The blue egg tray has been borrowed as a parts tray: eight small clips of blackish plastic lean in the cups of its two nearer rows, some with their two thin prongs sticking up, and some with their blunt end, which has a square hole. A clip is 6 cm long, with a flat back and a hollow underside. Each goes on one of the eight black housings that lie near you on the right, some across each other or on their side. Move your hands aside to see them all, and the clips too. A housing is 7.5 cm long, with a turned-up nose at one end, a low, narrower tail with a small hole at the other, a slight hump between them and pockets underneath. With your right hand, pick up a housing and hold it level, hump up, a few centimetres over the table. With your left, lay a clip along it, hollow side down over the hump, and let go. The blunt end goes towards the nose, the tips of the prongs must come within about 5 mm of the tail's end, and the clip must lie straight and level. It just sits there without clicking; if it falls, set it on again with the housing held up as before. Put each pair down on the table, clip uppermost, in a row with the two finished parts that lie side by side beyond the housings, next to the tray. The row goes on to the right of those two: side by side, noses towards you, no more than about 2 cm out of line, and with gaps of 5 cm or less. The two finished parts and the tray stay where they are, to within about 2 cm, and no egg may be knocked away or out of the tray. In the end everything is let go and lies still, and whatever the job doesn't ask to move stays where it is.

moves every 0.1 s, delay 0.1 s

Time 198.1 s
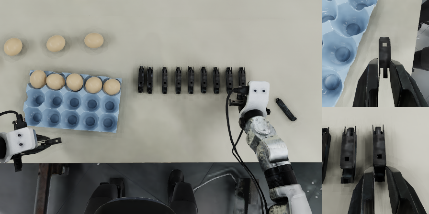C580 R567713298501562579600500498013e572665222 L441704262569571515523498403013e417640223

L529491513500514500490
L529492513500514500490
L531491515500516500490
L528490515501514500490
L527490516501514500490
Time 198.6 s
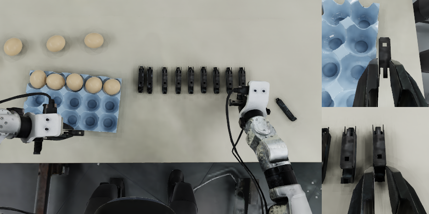C580 R567713298501562579600500498013e572665222 L457700268571570495496497400013e420643232

L530490518501515500490
L528490517502514500490
L527489517502513500490
L529488518502514499490
L528488517502514499490
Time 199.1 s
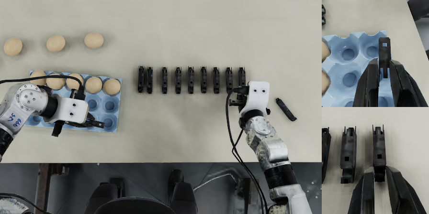C580 R567713298501562579600500498013e572665222 L470698275568570478473496404013e426647243

L522489516502511500490
L519490514502509499490
L518490513503508499490
L515490511503507498490
L513490510503507498490
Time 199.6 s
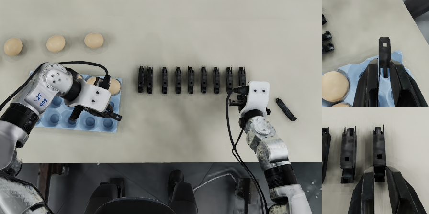C580 R567713298501562579600500498013e572665222 L478696279563571468460495408013e435650251

L510490508503505498490
L509490508503504498490
L510491507503504498490
L511491507503505498490
L510490507503505498490
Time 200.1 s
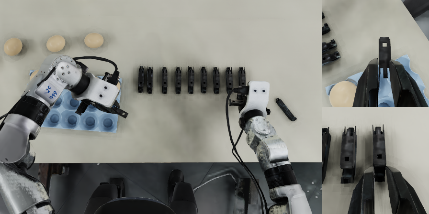C580 R568713298501562579600500498013e572665222 L482696281561571465455495411013e440651254

L509491506503504498490
L506492505503503498490
L504492503503502498490
L504492503503502498490
L505492503503502498490
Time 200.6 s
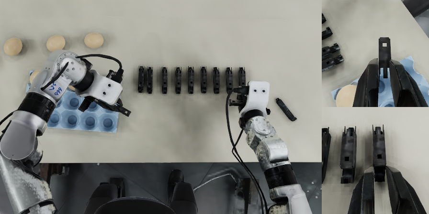C580 R567713298501562579600500498013e572665222 L483695282560571463453495412013e443651256

L504492503503501498490
L504494501
L502497501
L501498501
hold
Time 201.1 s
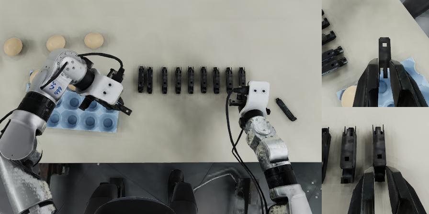C580 R567713298501562579600500498013e572665222 L484693283561571464451497413013e443650256

hold
hold
R500500500500500500515
R500500500500500500515
R500500500500500500511
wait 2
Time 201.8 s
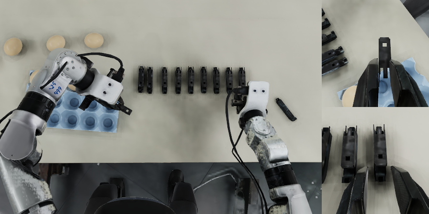C580 R567713298501562578600500499026e573664222 L483693283561571464452498412013e443650256

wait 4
R501496498
R501491496
R504483492
R505474491502498501500
R515473492503495501507
R524474494503491501507
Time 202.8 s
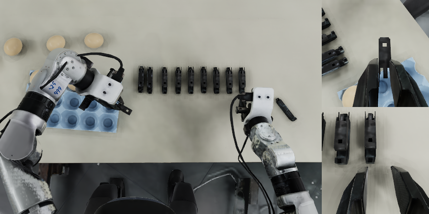C580 R571710291501567575600498500030e575660218 L483693283561571464452498412013e443650256

R522480497503492502500
R526484497504492501500
R530487497504491500500
R538488495503490499500
R526488500503493499500
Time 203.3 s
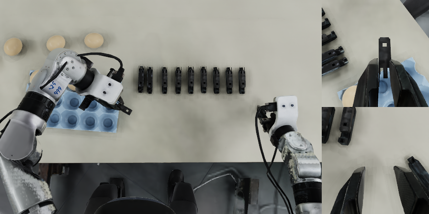C580 R584708285490568572599501513033e577653215 L483693283561571464452498412013e443650256

R525491497502493498500
R522490499503492498500
R526490498503493498500
R522491499503494498500
R517493499502495498500
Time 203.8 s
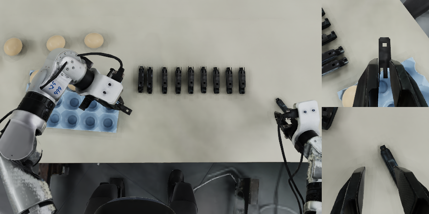C580 R593708282484569570598501521033e577652216 L483693283561571464452498412013e443650256

R513493501502496498500
R510492502503496498500
R509492502503496499500
R509492502503496499500
R509492502503497498500
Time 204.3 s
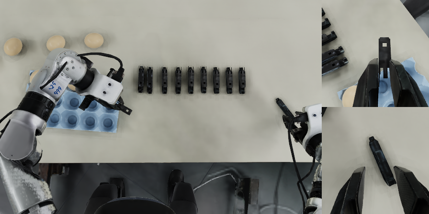C580 R598708280481570569597501526033e577654218 L483693283561571464452498412013e443650256

R510493501502497498500
R507493503503497498500
R505493504503498498500
R503493504503498499500
R501493504503498499500
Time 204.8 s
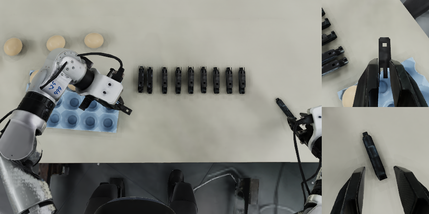C580 R600708279480570568596501528033e577655219 L483693283561571464452498412013e443650256

R502492505503498499500
R501492505503498499500
R501494504
R500497502
R501498501
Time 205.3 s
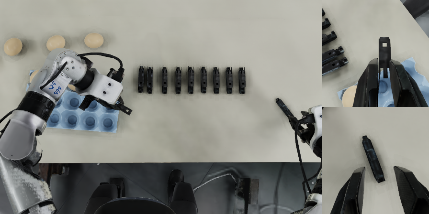C580 R601707280479569569596500529033e576655220 L483693283561571464452498412013e443650256

hold
hold
hold
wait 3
R500503500
R500507499
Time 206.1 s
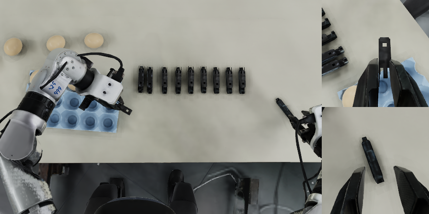C580 R601706281479569570596499529033e576655220 L483693283561571464452498412013e443650256

R500513499
R500517499
R500516499
R501514498
R501510498
